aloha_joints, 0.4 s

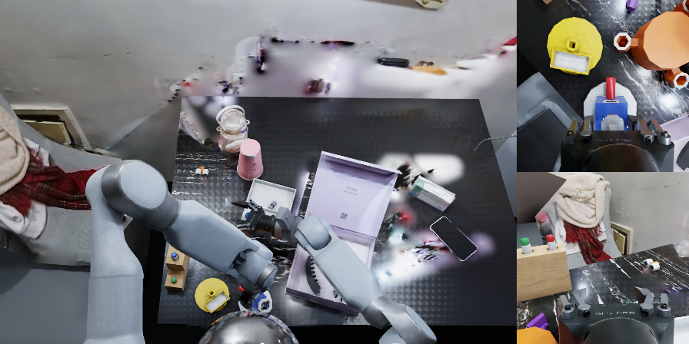R joints -40 67 -19 75 23 -9 -33, 537 91 63, 36 85 -38, 92 -40 -2, 74. L joints -38 -82 109 -113 124 -33 -21, 278 -4 57, -3 -4 -100, 78 -62 0, 48. Camera -31 -5 1344, 49 0 -87, 3 -100 1
[-0.664, -1.439, 1.902, -1.967, 2.169, -0.581, -0.365, 0.47, -0.691, 1.175, -0.331, 1.309, 0.399, -0.165, -0.576, 0.73]

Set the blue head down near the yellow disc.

[-0.642, -1.437, 1.899, -1.956, 2.187, -0.588, -0.365, 0.03, -0.691, 1.175, -0.331, 1.309, 0.399, -0.165, -0.576, 0.74]
